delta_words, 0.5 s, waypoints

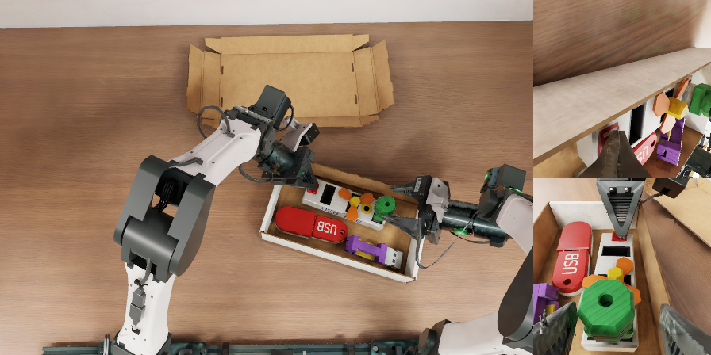R 232 799 245, -85 41 34, 37 -1 93, 58. L 83 838 303, 67 71 -22, 67 -70 -25, 0. Camera 886, -1 94 35, 100 1 0

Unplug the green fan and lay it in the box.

R left 9 down 4 near 6 tipnear 2 tipleft 1 open 1 L left 11 down 27 near 7 tipnear 1 tipleft 5 open 1
